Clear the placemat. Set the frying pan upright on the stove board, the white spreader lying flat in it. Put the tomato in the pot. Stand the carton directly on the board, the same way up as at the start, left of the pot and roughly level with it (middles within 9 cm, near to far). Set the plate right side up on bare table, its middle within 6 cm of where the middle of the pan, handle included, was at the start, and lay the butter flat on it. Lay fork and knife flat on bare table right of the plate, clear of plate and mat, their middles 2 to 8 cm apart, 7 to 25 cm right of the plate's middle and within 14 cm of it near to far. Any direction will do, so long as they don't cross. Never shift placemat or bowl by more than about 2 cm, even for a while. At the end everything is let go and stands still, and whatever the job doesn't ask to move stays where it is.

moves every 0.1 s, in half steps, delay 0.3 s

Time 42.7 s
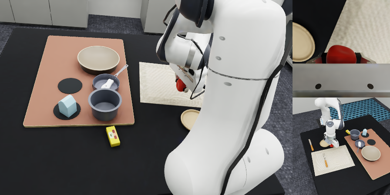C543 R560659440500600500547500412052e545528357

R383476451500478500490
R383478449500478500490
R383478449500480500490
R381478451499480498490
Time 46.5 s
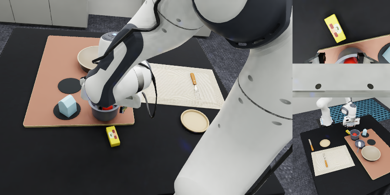C543 R493653387500600500600500499062e541517329

R501554496501476502500
R500536500500488500500
R499508502
hold
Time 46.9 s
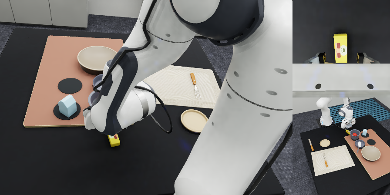C543 R497667378500600500593500536062e535520333

hold
hold
R502522499501496502500
R502542501501492502500
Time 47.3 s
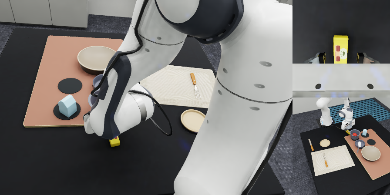C543 R497669378500600500592500539062e531522337

R502554501
R497546503
R496520501500500500480
R498508501500500500480
R501500502500500500460
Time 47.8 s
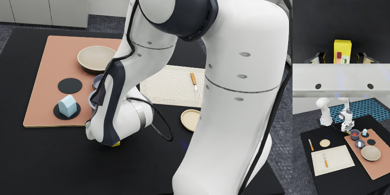C543 R497677378499600500591501542062e526526343

R501500502500500500460
R501500502500500500468
R501500502500500500468
R500500500500502500468
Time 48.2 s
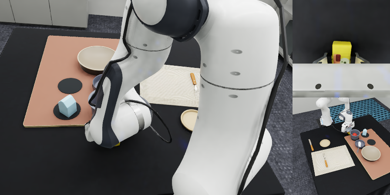C543 R497679378500600500591501542033e524528345

R500484500
R500468500
R516456504
R533458508500502500490
